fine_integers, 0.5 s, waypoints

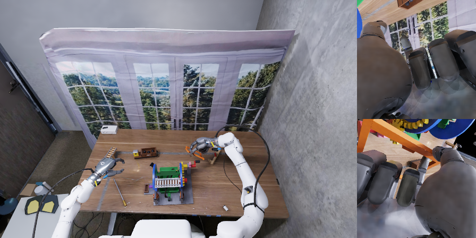R 579 -117 280, -54 66 -52, -74 -9 67, 10, tips -67 -152 222, -66 -169 224, -35 -148 128, -15 -150 123, 1 -156 117. L 500 323 235, 38 -46 -81, 91 4 40, 29, tips -58 151 220, -57 190 221, -27 155 120, -5 155 118, 13 161 109. Camera -129 -55 1312, 70 1 -71, 1 -100 -1
57880,-11723,28022,17241,-21181,-15359,981,-6658,-15221,22246,-6565,-16864,22385,-3459,-14757,12820,-1479,-14976,12261,112,-15595,11735,49955,32344,23547,18270,17198,-530,2949,-5759,15102,21970,-5723,18959,22054,-2716,15515,11983,-510,15470,11772,1321,16089,10897

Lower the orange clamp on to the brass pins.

56167,-6669,30470,17295,-19672,-14866,0,-6663,-15213,22251,-6565,-16864,22385,-3463,-14766,12809,-1480,-14977,12259,111,-15595,11735,49952,32332,23546,18262,17201,-484,2931,-5765,15098,21972,-5728,18972,22057,-2713,15509,11992,-510,15470,11772,1317,16101,10885
